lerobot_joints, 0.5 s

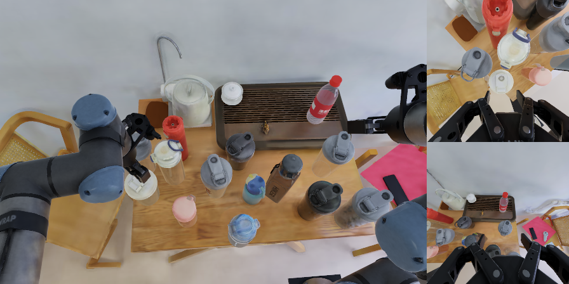R joints -72 -52 -112 -77 80 16, 371 -365 417, 49 -1 -87, 0 -100 1, 88. L joints -82 -73 -118 -78 90 48, 376 214 222, 0 0 -100, -66 -76 0, 68. Camera 63 13 997, 45 -3 -89, -7 -100 0
{"right_j1.pos": -71.7, "right_j2.pos": -52.4, "right_j3.pos": -112.3, "right_j4.pos": -77.5, "right_j5.pos": 80.5, "right_j6.pos": 15.5, "right_grip.pos": 100, "left_j1.pos": -82.3, "left_j2.pos": -73.4, "left_j3.pos": -118.3, "left_j4.pos": -78.4, "left_j5.pos": 89.9, "left_j6.pos": 48.2, "left_grip.pos": 78}

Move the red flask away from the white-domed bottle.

{"right_j1.pos": -71.7, "right_j2.pos": -52.4, "right_j3.pos": -112.3, "right_j4.pos": -77.5, "right_j5.pos": 80.5, "right_j6.pos": 15.5, "right_grip.pos": 100, "left_j1.pos": -82.3, "left_j2.pos": -73.2, "left_j3.pos": -117.2, "left_j4.pos": -79.7, "left_j5.pos": 89.9, "left_j6.pos": 48.2, "left_grip.pos": 93}
